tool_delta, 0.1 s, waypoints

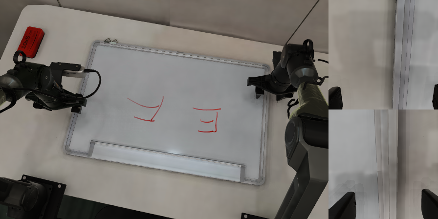R 322 887 374, 0 100 -3, 99 0 -15, 55. L -293 861 324, 1 100 2, 99 -1 -12, 80. Camera 923, 0 94 35, 100 0 0

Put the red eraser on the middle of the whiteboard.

R482500435499502501501 L578436476500509508511
